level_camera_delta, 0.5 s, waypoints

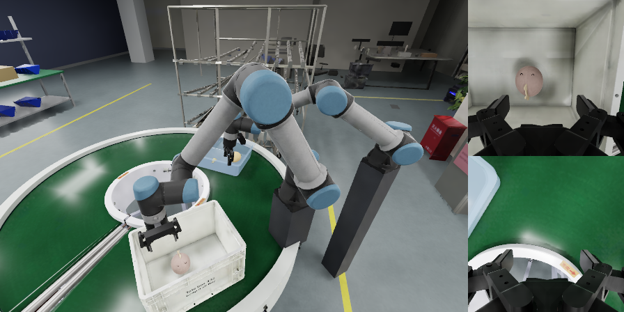R -39 728 1065, -13 99 0, 27 4 -96, 85. L -266 728 506, 1 100 0, -88 1 -48, 85. Camera 991, 0 55 84, 100 0 0

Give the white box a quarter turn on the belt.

R474486313501484489501 L453482422500500501501
